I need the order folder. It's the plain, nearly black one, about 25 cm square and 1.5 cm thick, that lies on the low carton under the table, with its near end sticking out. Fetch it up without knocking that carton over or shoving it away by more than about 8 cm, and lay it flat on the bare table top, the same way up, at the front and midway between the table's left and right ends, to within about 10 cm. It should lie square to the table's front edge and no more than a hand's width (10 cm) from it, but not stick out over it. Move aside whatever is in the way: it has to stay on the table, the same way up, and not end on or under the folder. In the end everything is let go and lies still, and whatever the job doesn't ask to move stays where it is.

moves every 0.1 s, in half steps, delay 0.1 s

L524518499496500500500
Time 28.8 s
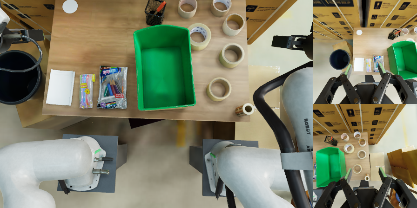C581 R589642316501588548600501496085e570599167 L405642318502588547600497502085e422599170

L548536497490500497500
L562544498488500497500
L578550499486498495493
L584552499484498493493
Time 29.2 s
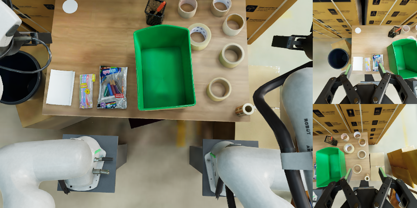C581 R589642316501588548600501496085e570599167 L410647318502590544600498501084e422599170

L588554499484496493495
L590556499482496493500
L590558499482496493500
L590558501482496493500
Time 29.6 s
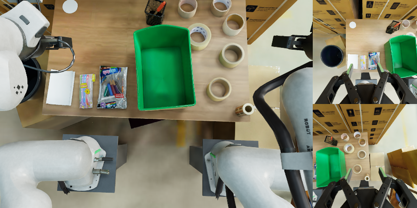C581 R589642316501588548600501496085e570599167 L422655317503593537600496502078e421596173

L590558501483498491492
L592558503485498491492
L592556505484496493494
L592558507486496493500
